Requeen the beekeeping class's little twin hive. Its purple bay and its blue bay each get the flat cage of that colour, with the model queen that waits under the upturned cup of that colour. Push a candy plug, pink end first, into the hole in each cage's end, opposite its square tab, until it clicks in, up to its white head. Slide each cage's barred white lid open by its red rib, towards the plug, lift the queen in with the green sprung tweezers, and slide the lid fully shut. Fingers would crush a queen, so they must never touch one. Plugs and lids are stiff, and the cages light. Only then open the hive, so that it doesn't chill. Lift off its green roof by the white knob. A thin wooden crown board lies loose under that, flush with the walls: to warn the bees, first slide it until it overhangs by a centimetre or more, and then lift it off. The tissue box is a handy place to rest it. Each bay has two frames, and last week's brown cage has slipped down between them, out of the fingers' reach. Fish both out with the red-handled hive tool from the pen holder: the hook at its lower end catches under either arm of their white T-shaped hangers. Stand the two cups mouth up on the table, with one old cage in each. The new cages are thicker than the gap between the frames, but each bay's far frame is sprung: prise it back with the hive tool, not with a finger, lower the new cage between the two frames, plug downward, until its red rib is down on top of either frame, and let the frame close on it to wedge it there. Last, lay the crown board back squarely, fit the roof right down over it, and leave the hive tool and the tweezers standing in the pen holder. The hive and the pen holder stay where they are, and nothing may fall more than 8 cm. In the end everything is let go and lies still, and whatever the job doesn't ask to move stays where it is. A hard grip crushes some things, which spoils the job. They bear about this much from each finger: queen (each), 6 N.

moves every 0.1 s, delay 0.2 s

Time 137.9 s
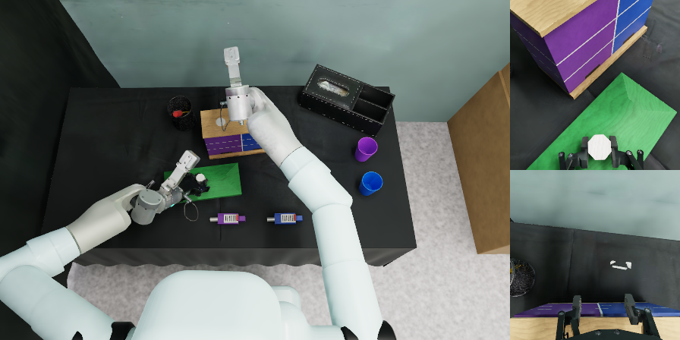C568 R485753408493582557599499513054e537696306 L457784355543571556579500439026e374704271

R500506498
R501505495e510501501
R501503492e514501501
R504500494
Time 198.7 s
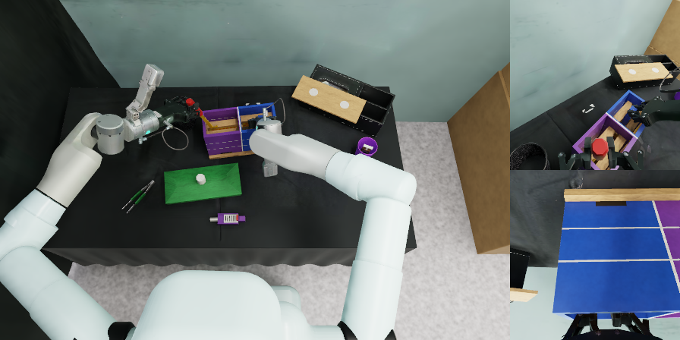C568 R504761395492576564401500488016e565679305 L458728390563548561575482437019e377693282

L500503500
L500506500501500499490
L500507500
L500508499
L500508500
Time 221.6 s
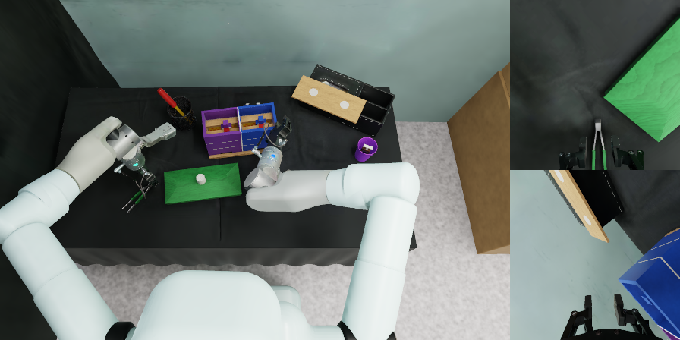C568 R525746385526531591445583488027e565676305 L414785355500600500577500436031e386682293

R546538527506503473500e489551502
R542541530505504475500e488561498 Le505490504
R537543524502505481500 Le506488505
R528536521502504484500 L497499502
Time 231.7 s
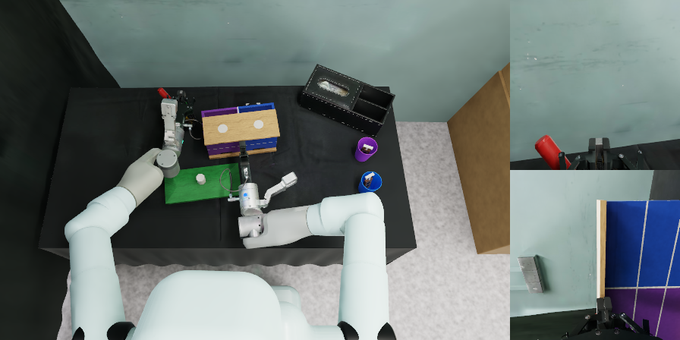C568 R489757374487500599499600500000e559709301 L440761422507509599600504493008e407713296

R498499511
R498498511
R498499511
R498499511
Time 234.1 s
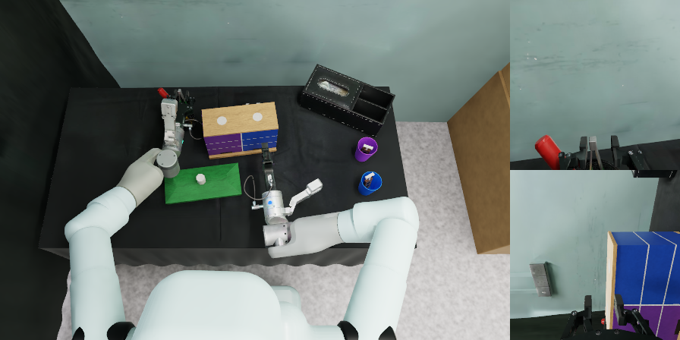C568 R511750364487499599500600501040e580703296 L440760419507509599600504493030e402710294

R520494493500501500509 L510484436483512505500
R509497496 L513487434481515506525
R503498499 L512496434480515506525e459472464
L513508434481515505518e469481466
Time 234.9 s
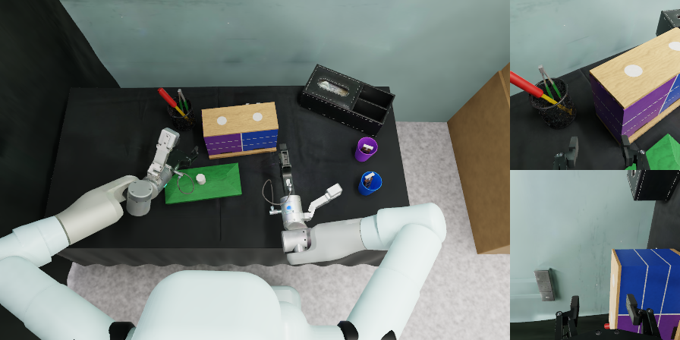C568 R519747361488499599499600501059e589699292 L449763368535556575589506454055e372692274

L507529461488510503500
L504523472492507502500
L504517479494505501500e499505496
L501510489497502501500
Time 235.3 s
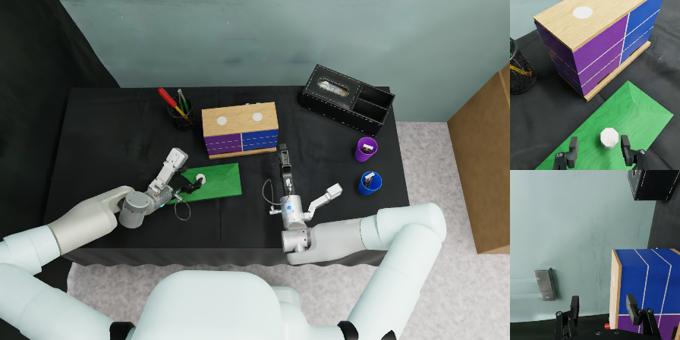C568 R519747361488499599499600501059e589699292 L452774351542569559580501441055e369690270

L500503497
hold
hold
hold
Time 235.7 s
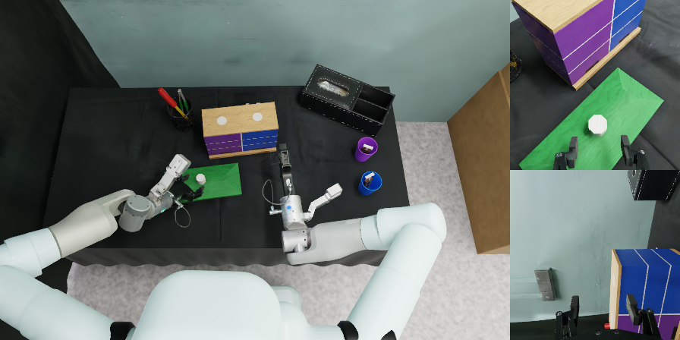C568 R519747361488499599499600501059e589699292 L452776348543571556579500439055e370692271

L504507505
L508513511
L510517513
L509517513
L508514510
L507510507
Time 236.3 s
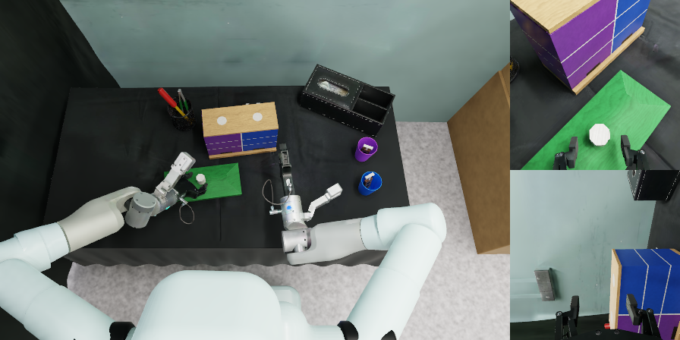C568 R519747361488499599499600501059e589699292 L455782353542571557580501439055e373694274

L504505503
L502502501
L501501500499500499460
L501501500500500499460
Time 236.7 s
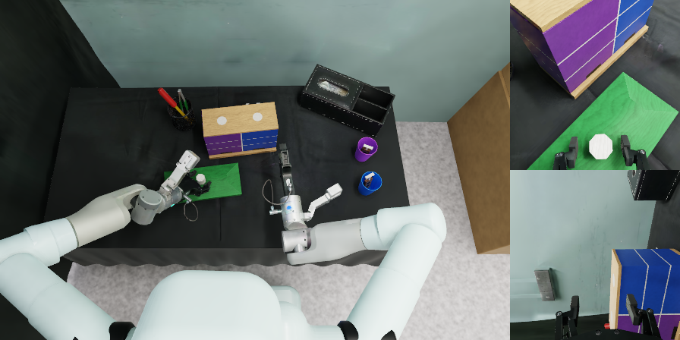C568 R519747361488499599499600501059e589699292 L457784355542571556579501439055e375696277

L501500500500500500460
L500501500500500500475
L500501500500500500476
L500500500500500500476
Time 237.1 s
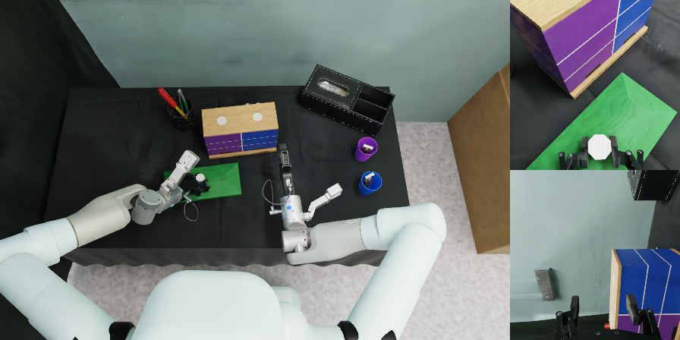C568 R519747361488499599499600501059e589699292 L457784355543571556579500439026e374695277

L500476500
L500452500
L501429505
L501422506
L501420506
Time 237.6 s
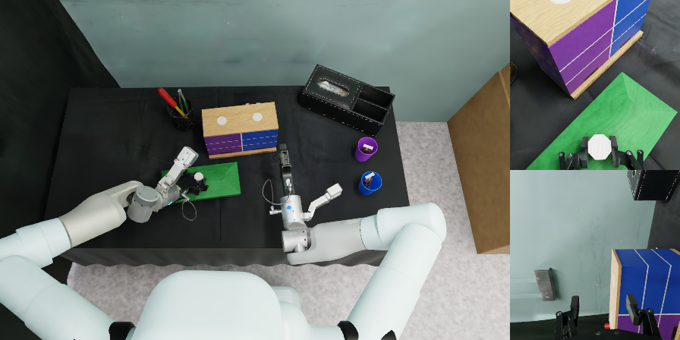C568 R519747361488499599499600501059e589699292 L457771353542573554579499439026e372690274

L501420505
L513437521505500499490e503493507
L525453535507500498490e514501525
L536475543506501497490
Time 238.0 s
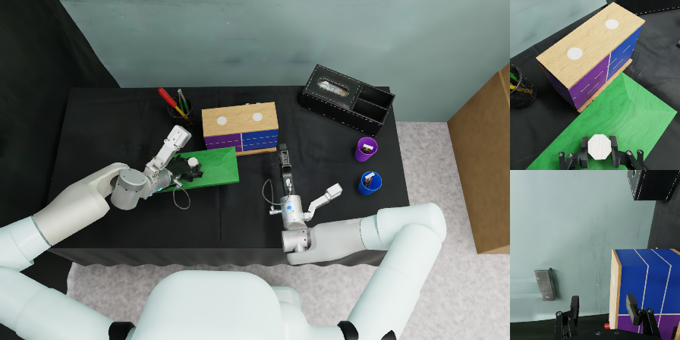C568 R519747361488499599499600501059e589699292 L457743356542571556580501440026e371684273

L539487546506501498490
L540491549507501498490
L541491548507501498490
L540492548506500498490
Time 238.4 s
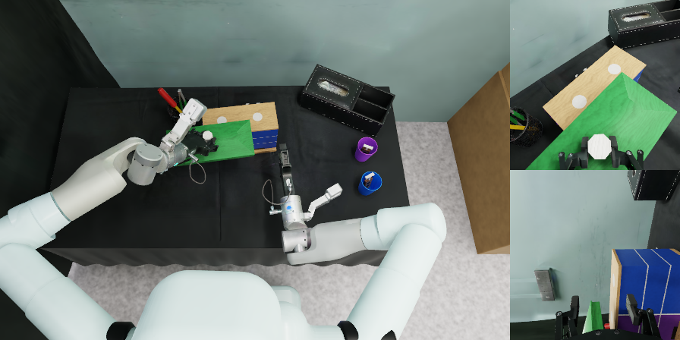C568 R519747361488499599499600501059e589699292 L472737374544566561579503439026e381685286

L540493548506500498490
L528502533505501498490e529513519
L515513517503501499490e517515509
L505514505
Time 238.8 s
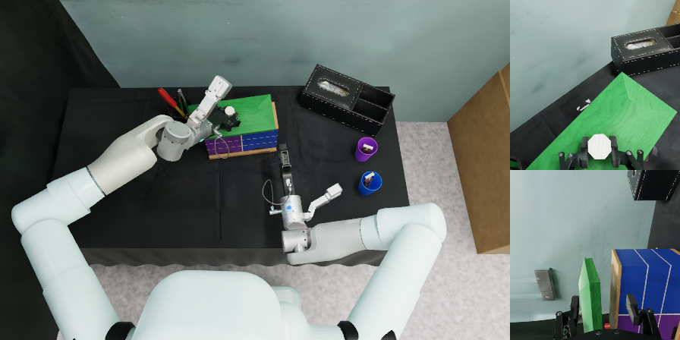C568 R519747361488499599499600501059e589699292 L486736391546559566579507439026e393688297

L502504502
L501497501
L501496501
L501496501
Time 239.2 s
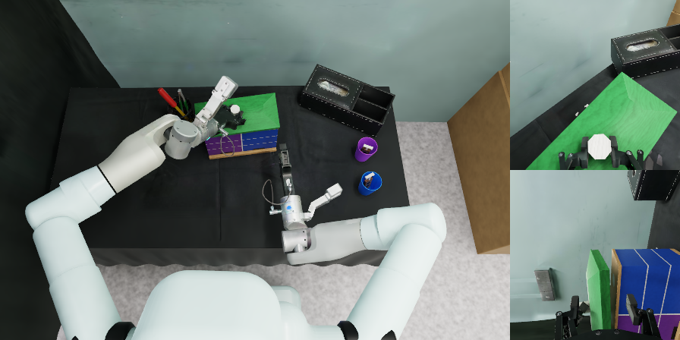C568 R519747361488499599499600501059e589699292 L487740392546560566579507439026e396691299

L501496501
L501497501
L501497501
L500498501
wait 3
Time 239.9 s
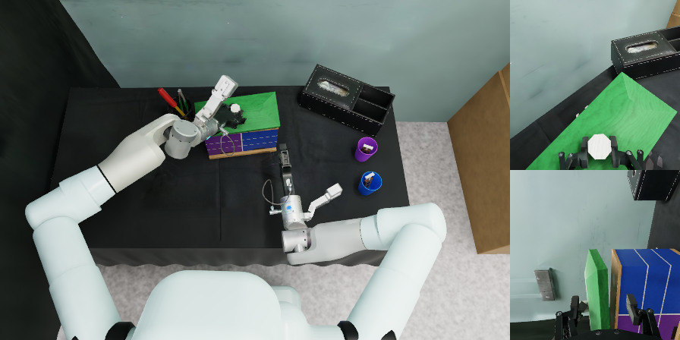C568 R519747361488499599499600501059e589699292 L487740392547559566579507439026e396691299

L500503499
L500506499
L500506498
L499508498
L499509498499499500490
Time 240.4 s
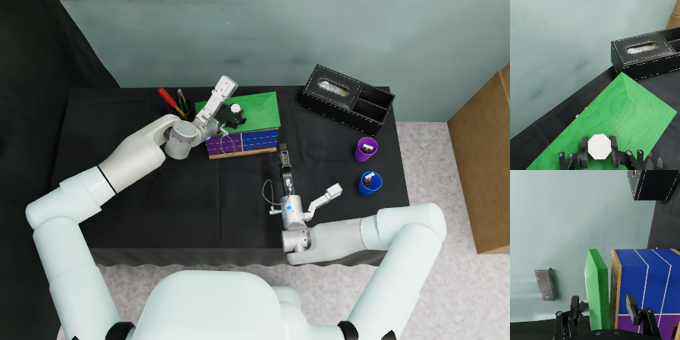C568 R519747361488499599499600501059e589699292 L487740392547559566579507439026e396691299

L499508498
L500507499
L501507501
L502507503
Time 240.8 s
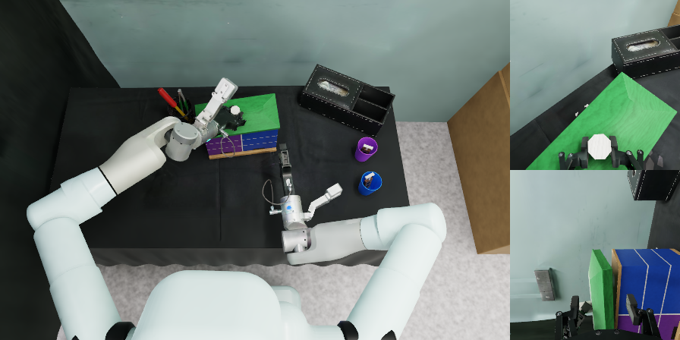C568 R519747361488499599499600501059e589699292 L487742392546559566579506439026e396692299

L503506504499500501490
L503504503
L502505502496500502490
L501507503493500502490
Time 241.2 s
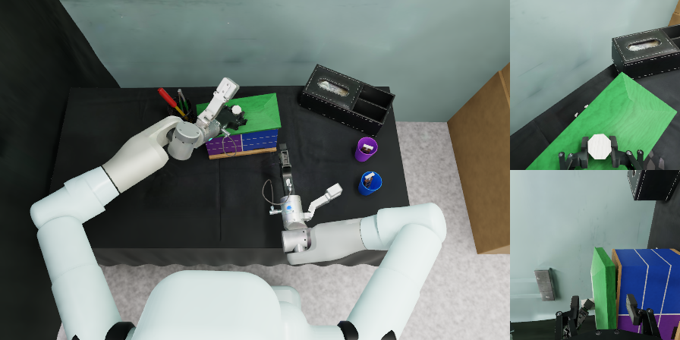C568 R519747361488499599499600501059e589699292 L488744393546559566579506439026e398692300

L501504503496500501490
L500504504496499501490
L500507503494499502490
L501504503495500502490
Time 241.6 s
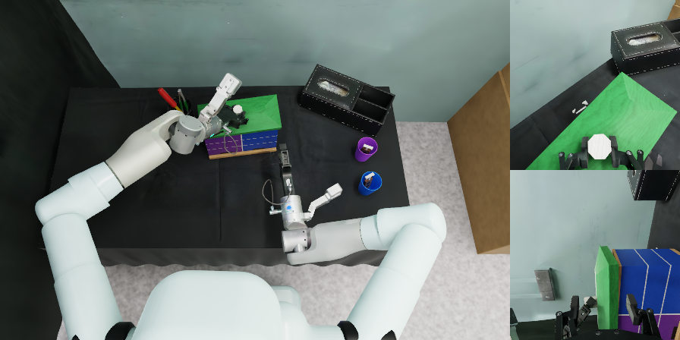C568 R519747361488499599499600501059e589699292 L488746394545565562579504439026e401691302

L501504502496500501490
L500506502495500501490
L499509501496500501490
L499508500497500501490
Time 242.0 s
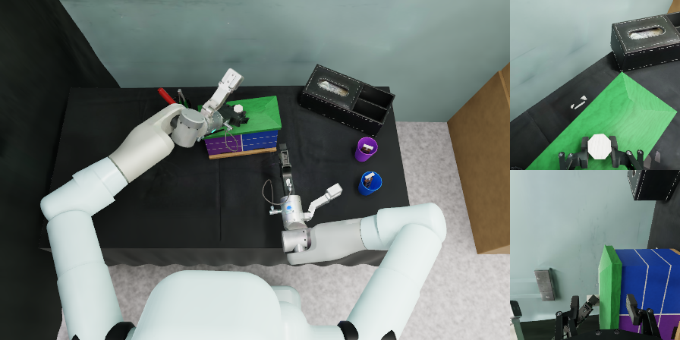C568 R519747361488499599499600501059e589699292 L489748395543570557579501439026e404691303

L499506498
L500504499
L500502499
L500502499
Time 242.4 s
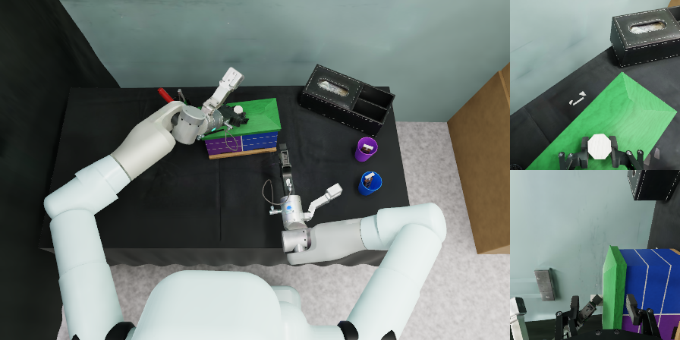C568 R519747361488499599499600501059e589699292 L488749396543571556579500439026e405690304

L499502499
L499502499
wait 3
L500501500500500500531
L500501500500500500531
L500501500500500500526
L500501499500500500508
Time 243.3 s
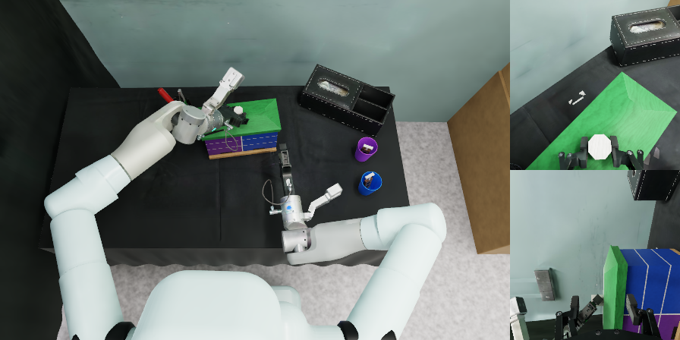C568 R519747361488499599499600501059e589699292 L488749396543571555579500439047e405690304

hold
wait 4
L491487489
L483473479
L468467483
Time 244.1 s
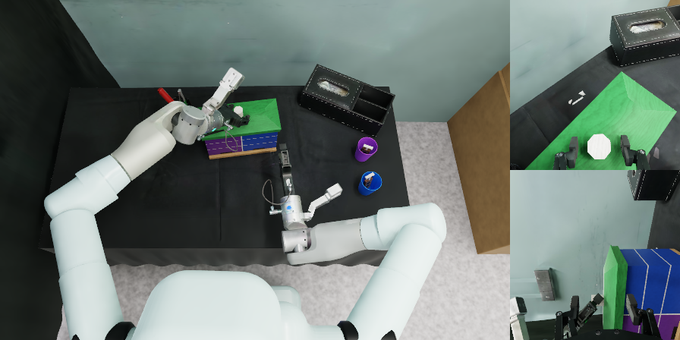C568 R519747361488499599499600501059e589699292 L488749393543572555579499439055e402689302

L458469489
L448476496
L446478500
L451482501501499501506
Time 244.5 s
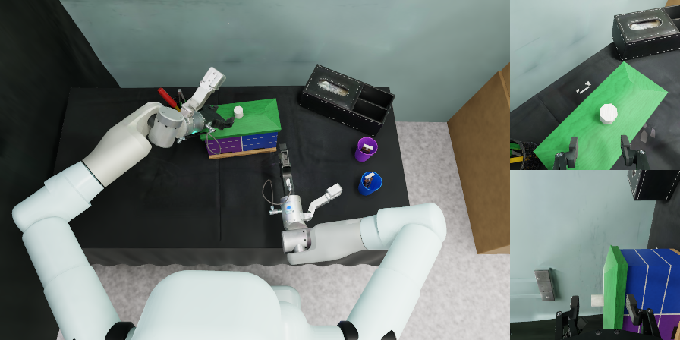C568 R519747361488499599499600501059e589699292 L473737388544571555579499438055e390685296

L457485501501499501506e480496482
L470489499e487499487
L478492500
L490496499
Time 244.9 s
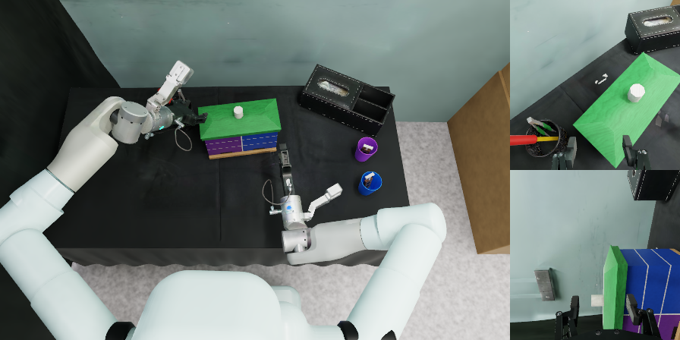C568 R519747361488499599499600501059e589699292 L455731388542571556579501439060e382682289

L496498500
hold
hold
hold
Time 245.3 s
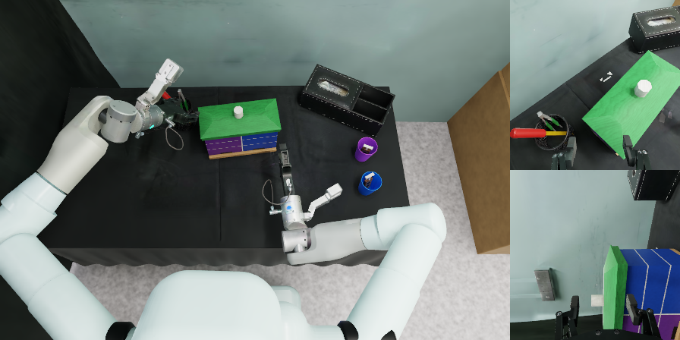C568 R519747361488499599499600501059e589699292 L453730388542571556579500439060e380682287

hold
hold
hold
hold
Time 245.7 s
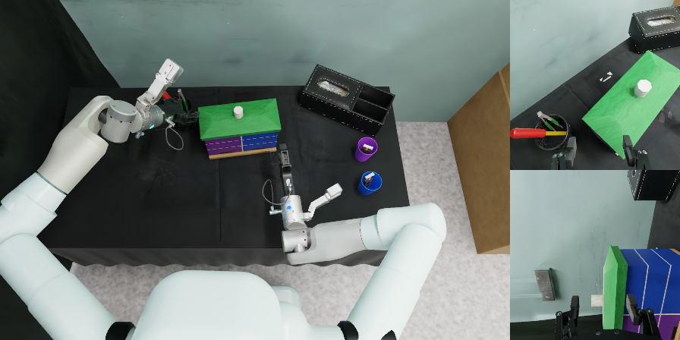C568 R519747361488499599499600501059e589699292 L453731388543571556579500439060e380682287

hold
hold
hold
hold
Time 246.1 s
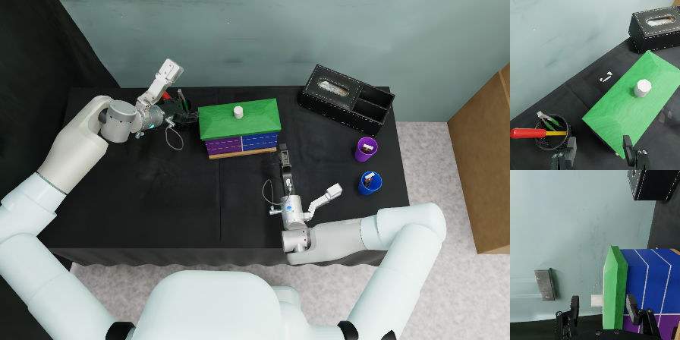C568 R519747361488499599499600501059e589699292 L453730388543571556579500439060e380682287

hold
hold
hold
hold
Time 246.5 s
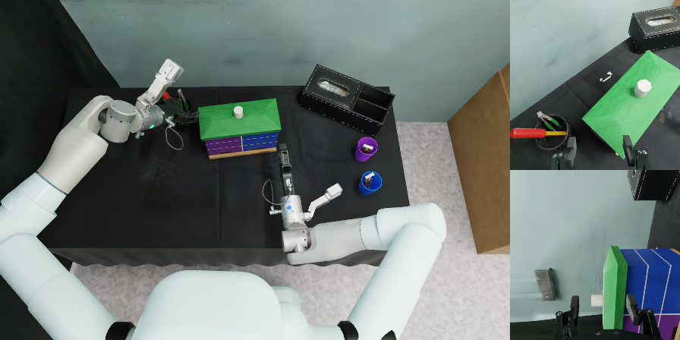C568 R519747361488499599499600501059e589699292 L453730388543571556579500439060e380682287

done
